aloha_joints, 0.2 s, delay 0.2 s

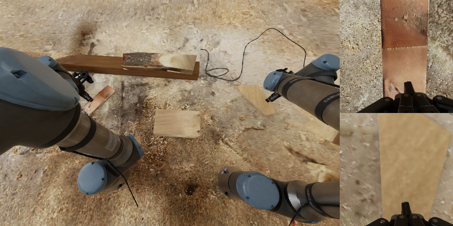R joints -103 -103 -118 -49 92 -51, 454 -540 70, 2 3 -100, 61 -79 -1, 0. L joints -44 -99 -125 -47 90 81, 408 532 61, -1 -1 -100, -59 -81 1, 0. Camera 69 2 769, 36 4 -93, 6 -100 -2
[-0.776, -1.721, -2.176, -0.819, 1.573, 1.421, 0.00, -1.799, -1.798, -2.054, -0.849, 1.602, -0.896, 0.00]

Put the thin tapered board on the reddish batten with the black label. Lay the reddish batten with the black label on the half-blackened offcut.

[-0.776, -1.721, -2.176, -0.819, 1.573, 1.421, 0.00, -1.897, -1.761, -2.147, -0.812, 1.569, -0.871, 0.00]
